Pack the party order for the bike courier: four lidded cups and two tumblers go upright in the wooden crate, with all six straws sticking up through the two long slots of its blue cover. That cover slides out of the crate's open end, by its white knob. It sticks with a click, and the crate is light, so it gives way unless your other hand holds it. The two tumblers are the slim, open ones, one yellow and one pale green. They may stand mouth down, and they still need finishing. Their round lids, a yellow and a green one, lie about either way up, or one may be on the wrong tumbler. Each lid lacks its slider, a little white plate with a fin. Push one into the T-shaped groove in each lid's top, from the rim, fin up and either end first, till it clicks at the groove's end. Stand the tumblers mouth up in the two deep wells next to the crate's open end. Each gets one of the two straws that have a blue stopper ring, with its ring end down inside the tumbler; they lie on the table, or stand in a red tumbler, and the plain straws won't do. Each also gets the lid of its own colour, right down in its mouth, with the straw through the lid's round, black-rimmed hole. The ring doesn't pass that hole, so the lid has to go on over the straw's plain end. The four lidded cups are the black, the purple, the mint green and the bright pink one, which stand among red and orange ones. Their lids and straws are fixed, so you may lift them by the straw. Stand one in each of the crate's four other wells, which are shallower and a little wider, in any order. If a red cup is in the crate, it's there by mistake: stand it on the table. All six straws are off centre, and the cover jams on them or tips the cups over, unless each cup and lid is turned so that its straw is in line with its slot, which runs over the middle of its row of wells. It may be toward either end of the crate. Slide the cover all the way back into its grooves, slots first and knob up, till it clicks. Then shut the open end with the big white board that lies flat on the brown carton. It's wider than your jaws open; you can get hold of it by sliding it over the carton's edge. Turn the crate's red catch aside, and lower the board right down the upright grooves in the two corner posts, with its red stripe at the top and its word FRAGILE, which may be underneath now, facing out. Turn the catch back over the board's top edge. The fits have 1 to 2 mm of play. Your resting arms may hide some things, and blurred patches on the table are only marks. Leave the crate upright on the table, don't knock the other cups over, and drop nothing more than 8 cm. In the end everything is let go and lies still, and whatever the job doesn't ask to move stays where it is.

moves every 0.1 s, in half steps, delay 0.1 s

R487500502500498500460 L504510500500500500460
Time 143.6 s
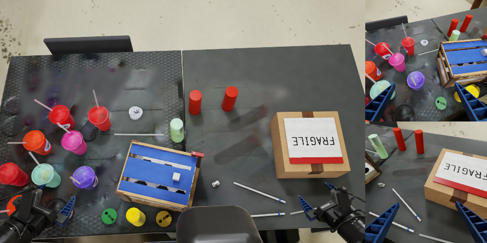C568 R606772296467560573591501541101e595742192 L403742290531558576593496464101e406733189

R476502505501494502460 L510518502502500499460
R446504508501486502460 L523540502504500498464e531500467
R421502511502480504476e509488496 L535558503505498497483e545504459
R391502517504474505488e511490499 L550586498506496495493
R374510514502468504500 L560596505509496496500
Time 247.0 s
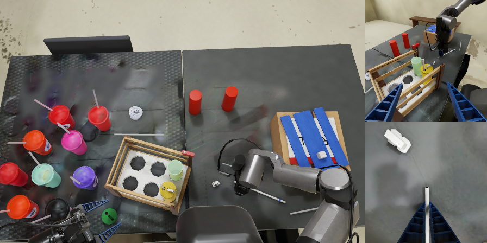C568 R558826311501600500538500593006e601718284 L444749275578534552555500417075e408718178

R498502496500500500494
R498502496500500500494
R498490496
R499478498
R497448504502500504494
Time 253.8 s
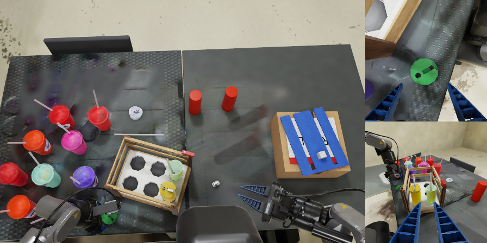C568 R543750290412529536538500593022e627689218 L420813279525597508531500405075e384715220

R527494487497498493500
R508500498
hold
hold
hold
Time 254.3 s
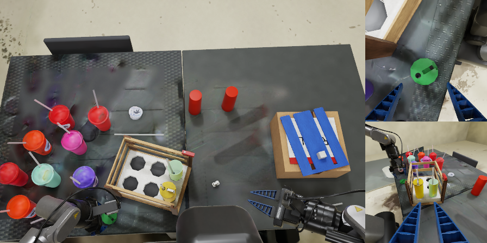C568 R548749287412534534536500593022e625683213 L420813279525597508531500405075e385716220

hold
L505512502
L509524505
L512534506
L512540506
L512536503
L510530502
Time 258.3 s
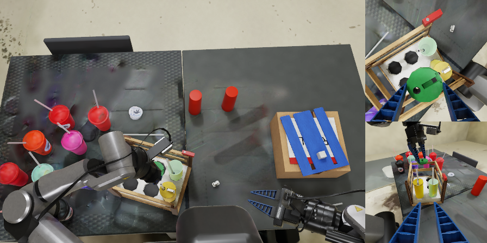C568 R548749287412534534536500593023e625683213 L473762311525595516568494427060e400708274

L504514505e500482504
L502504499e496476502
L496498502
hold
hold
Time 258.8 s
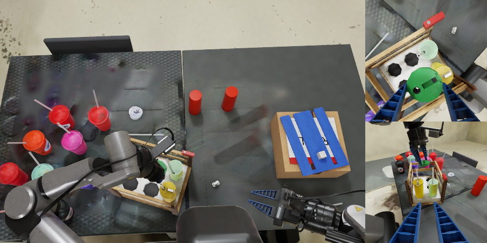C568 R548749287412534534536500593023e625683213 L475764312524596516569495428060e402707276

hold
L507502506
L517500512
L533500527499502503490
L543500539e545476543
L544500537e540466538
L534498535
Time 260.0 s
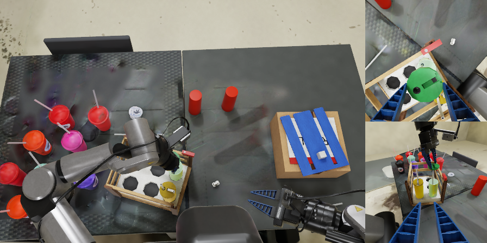C568 R548749287412534534536500593023e625683213 L486766321524596515568494427060e412701285

L498504501
L498506501
L500510500e504478503
L500514500e504476503
L498512501
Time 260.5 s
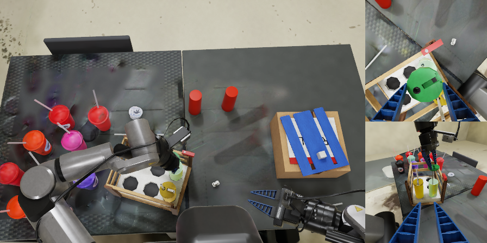C568 R548749287412534534536500593023e625683213 L486767321524596515568495427060e412697285

L505512497
L511512495
L512516492
L514518491e513494509
L512520492e513494509
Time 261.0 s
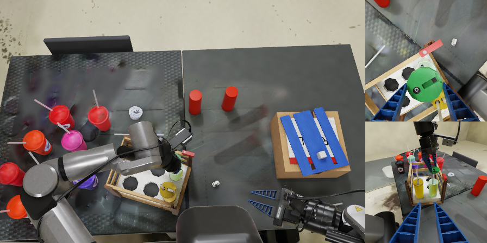C568 R548749287412534534536500593023e625683213 L488771321524596516569495427060e413697286

L509520496
L505512497
L501506497
hold
hold
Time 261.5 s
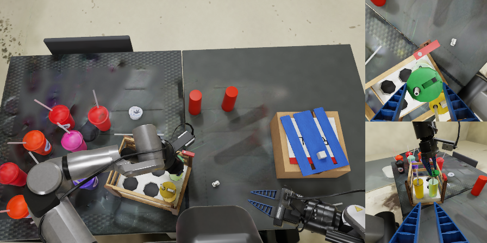C568 R548749287412534534536500593023e625683213 L489774320523596515568495427060e414697287

L500510500498500501490
L498518501
L498530501496500497490
L498538501
L496540500496500497490
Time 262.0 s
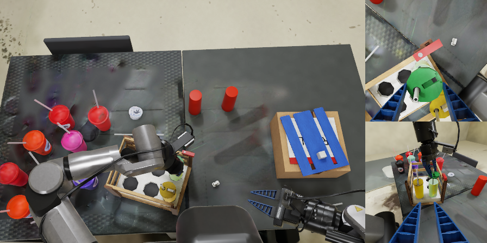C568 R548749287412534534536500593023e625683213 L489777320524596514568494427060e414699287

L497536499496502497490
L497528499496500497490
L499522498
L500512500
L500504500
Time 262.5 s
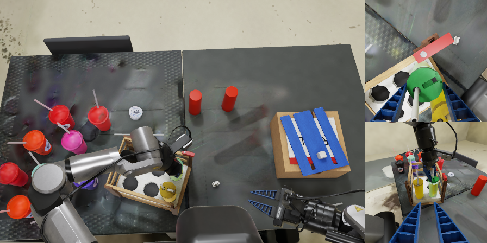C568 R548749287412534534536500593023e625683213 L489785320526596512568490427060e414703286

hold
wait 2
L501502502502500499490
L503506501
L501510497
L499508498
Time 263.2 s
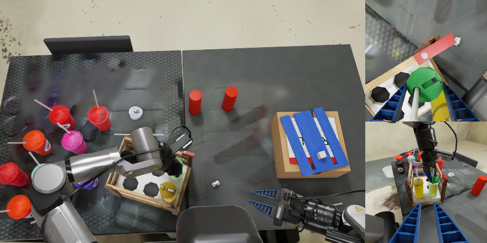C568 R548749287412534534536500593023e625683213 L489786321527596513568491427060e414704286

L497506499
L496504502
L496504502
L496504502
L497506499
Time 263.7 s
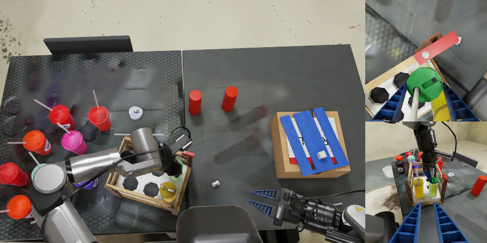C568 R548749287412534534536500593023e625683213 L489787321527596512568490427060e414704286

L500506500503500507490
L502506499507500514490
L505502497507502514490
L505502496506502513490
L503502496503500507490
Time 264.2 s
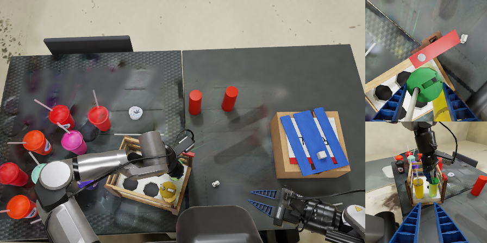C568 R548749287412534534536500593023e625683213 L489788321519597516569499427060e417704288

hold
hold
hold
R500508504496504500505 L497500499500500500514
R500516509492508502505 L499500498500502500509
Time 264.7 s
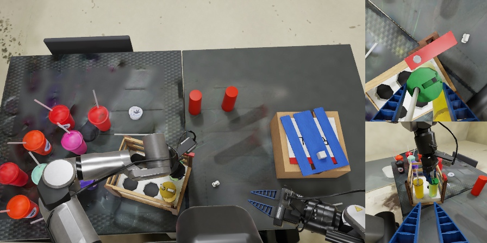C568 R548749287413535534537501593023e625683213 L489788320517597517569501427060e419704289

R499538516482518504500 L500500500500500500507
R498554523474526506500
R498570528463534506500 L499490498
R496580533457538507500 L496478495
R495580531457538507500 L492454493
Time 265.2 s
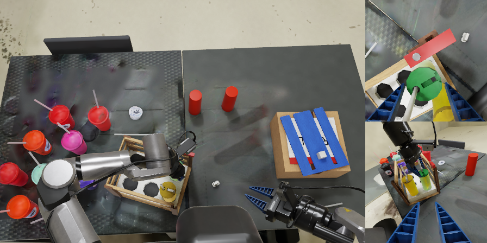C568 R549762294421541546557523578027e627686220 L489787320517597517569501427068e418703289

R495574531456538505500 L489436492
R493568532456538505500 L479440499508492494500
R490562536458538505500 L466452503515484490500
R486556536458538505500 L435476513523474487500
R481552534459536502500 L411490522528466484500
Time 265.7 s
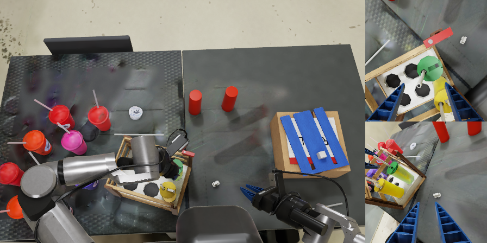C568 R550783301438560551579551535027e629698230 L482775320519595526575503434068e409696282

R477546531458536500500 L390506530525464483500
R472540529459536502500e486572555 L386512539524466484500
R468536526458536500500e478578561 L381514543520468486500e439510405
R470538525456536496500 L386512543518474487500e452510414
R463532524459536497500 L401510538513478490500
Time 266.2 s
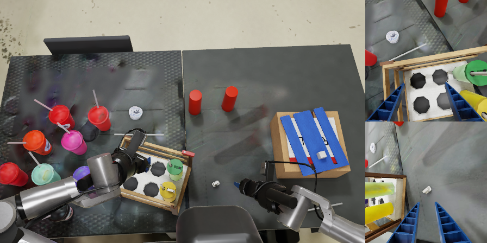C568 R547798307457581539583553481027e625717242 L455775330521582553591503459068e390695261

R463532524459536497500 L417508531509480491500
R462530523456536496500 L444502522508488494500
R462530523456536496500 L464502513505492497500
R461528521458536496500 L485500505e495512489
R461530516455536495500 L495500503e496516491
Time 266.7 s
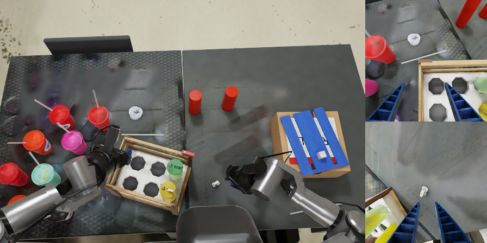C568 R540806310470594518571534438027e612734258 L440777336519577561596500471068e386694251

R463526515457534494500
R465524515462532494500
R474516510473522495500
R481510507483514497500
R491504504491506500500
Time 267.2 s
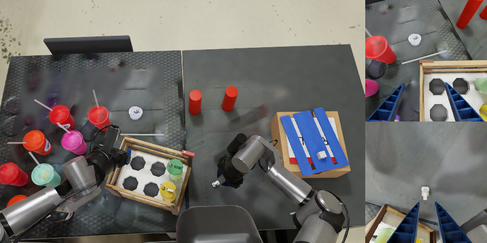C568 R533814313477597490548502412027e594741274 L439777336519576562596500471068e386696250

R494500501
hold
R496498500
hold
hold
hold
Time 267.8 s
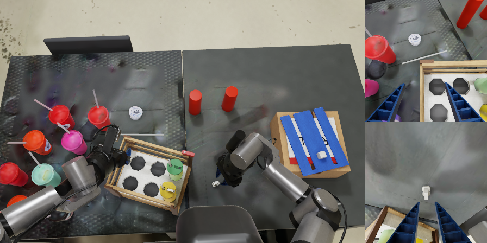C568 R532814313477597488547500412027e592741275 L439777336518576562596500471068e386696250

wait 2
R497512499
R497522499500502500500
R495534498500504500500
R493542494
R494538492
